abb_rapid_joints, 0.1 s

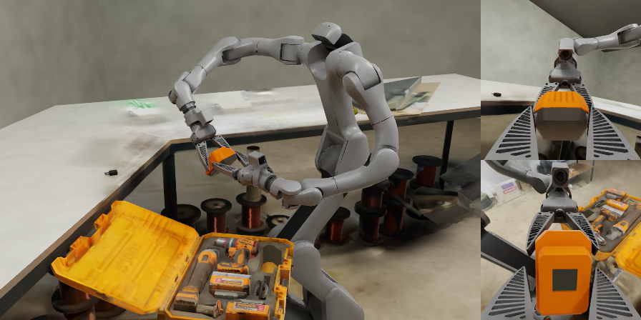R joints 23 -54 -116 -93 48 -2 67, 408 -65 1076, -32 60 -74, 93 33 -14, 118. L joints 90 24 9 -102 -31 -8 -56, 402 -27 1104, 40 -91 12, -91 -38 18, 100. Camera 962 1690 1760, -32 -88 -34, -94 34 0
T_ROB_R: MoveAbsJ [23.3,-54.4,-115.6,-92.8,48.3,-2.1,66.9], vmax, fine, tool0;
T_ROB_R: g_MoveTo 117.9;
T_ROB_L: MoveAbsJ [90.5,24.3,8.7,-101.9,-31.4,-8.4,-56.1], vmax, fine, tool0;
T_ROB_L: g_MoveTo 99.8;

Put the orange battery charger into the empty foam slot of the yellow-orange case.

T_ROB_R: MoveAbsJ [25.6,-55.1,-116.8,-91.6,48.9,-1.3,68.8], vmax, fine, tool0;
T_ROB_R: g_MoveTo 120.0;
T_ROB_L: MoveAbsJ [91.9,25.3,7.0,-101.9,-32.5,-8.9,-57.6], vmax, fine, tool0;
T_ROB_L: g_MoveTo 79.6;
